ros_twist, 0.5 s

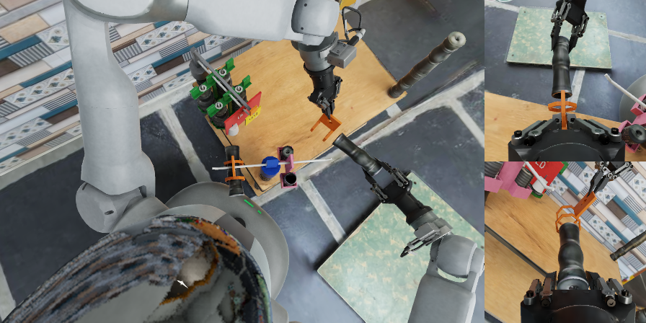R 498 -169 488, 33 86 -39, 77 0 64, 45. L 498 14 567, 0 -50 -87, -100 1 0, 6. Camera 128 8 1257, 16 14 -98, 67 -75 0

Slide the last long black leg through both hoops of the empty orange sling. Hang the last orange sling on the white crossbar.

right_twist: {linear: {x: 0.000, y: 0.037, z: 0.002}, angular: {x: 0.00, y: 0.00, z: 0.00}}
right_gripper: {position: 0.000}
left_twist: {linear: {x: 0.000, y: 0.000, z: 0.000}, angular: {x: 0.00, y: 0.00, z: 0.00}}
left_gripper: {position: 0.000}
